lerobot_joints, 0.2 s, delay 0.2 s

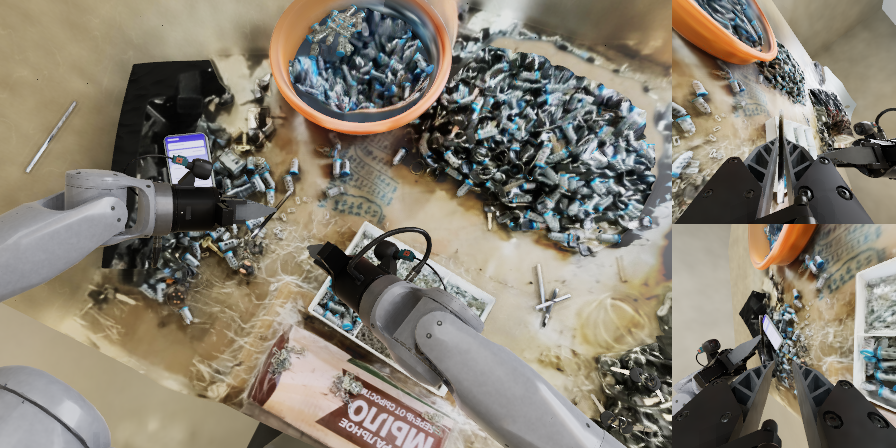R joints -39 -47 5 -116 141 2 -29, 329 107 167, 23 77 -59, -9 -59 -80, 19. L joints 120 -23 -89 -107 -97 28 -21, 358 204 150, 51 -73 -45, -19 -61 77, 5. Camera 161 -11 953, 27 13 -95, 44 -90 0
{"right_j1.pos": -39.2, "right_j2.pos": -47.1, "right_j3.pos": 5.0, "right_j4.pos": -115.8, "right_j5.pos": 141.0, "right_j6.pos": 1.7, "right_j7.pos": -28.8, "right_grip.pos": 25, "left_j1.pos": 119.6, "left_j2.pos": -22.6, "left_j3.pos": -88.5, "left_j4.pos": -106.7, "left_j5.pos": -97.1, "left_j6.pos": 28.1, "left_j7.pos": -20.5, "left_grip.pos": 7}

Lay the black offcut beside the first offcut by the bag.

{"right_j1.pos": -32.3, "right_j2.pos": -36.4, "right_j3.pos": 9.0, "right_j4.pos": -117.1, "right_j5.pos": 153.6, "right_j6.pos": 4.1, "right_j7.pos": -44.8, "right_grip.pos": 26, "left_j1.pos": 143.4, "left_j2.pos": -21.0, "left_j3.pos": -117.2, "left_j4.pos": -102.0, "left_j5.pos": -90.0, "left_j6.pos": 32.6, "left_j7.pos": -26.2, "left_grip.pos": 0}
